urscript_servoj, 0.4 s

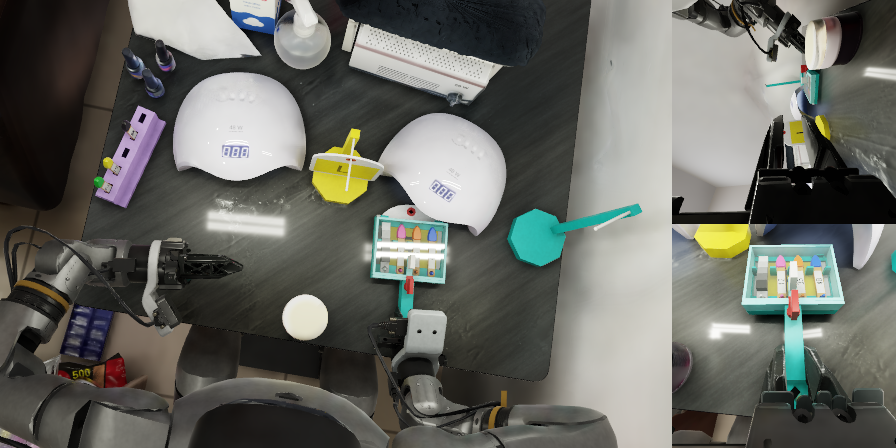R joints -34 -72 118 -34 57 -37 -62, 156 -168 20, 68 6 -73, 9 -100 0, 18. L joints -7 62 -26 5 88 -53 58, 178 87 99, 14 -99 0, 13 2 -99, 19. Camera 146 30 859, 15 -9 -99, 17 -98 11
servoj([-0.5969, -1.2643, 2.0672, -0.6003, 0.9930, -0.6473, -1.0780]) # right
rq_move(199) # right
servoj([-0.1243, 1.0846, -0.4603, 0.0793, 1.5328, -0.9266, 1.0172]) # left
rq_move(194) # left

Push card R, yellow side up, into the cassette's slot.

servoj([-0.6653, -1.1649, 1.9797, -0.6010, 1.1681, -0.6321, -1.1763]) # right
rq_move(255) # right
rq_move(193) # left
